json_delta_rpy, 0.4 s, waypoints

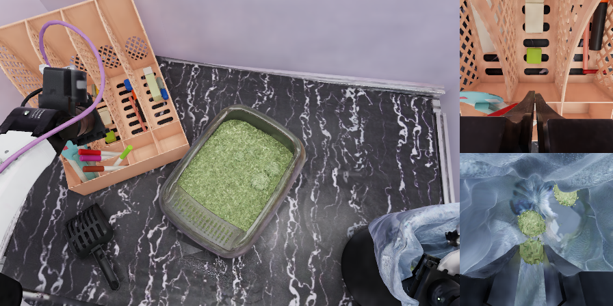R 225 -366 125, 38 -6 -92, -23 -97 -3, 28. L 460 360 121, 44 27 -85, 52 -86 0, 0. Camera 229 2 775, 33 5 -94, 15 -99 0

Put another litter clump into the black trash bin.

{"right": {"position": {"x": 1.0, "y": -2.1, "z": -62.2}, "rotation": {"roll": -0.4, "pitch": 2.8, "yaw": 1.1}, "grip": 0.00}, "left": {"position": {"x": 0.0, "y": -0.1, "z": -0.2}}}
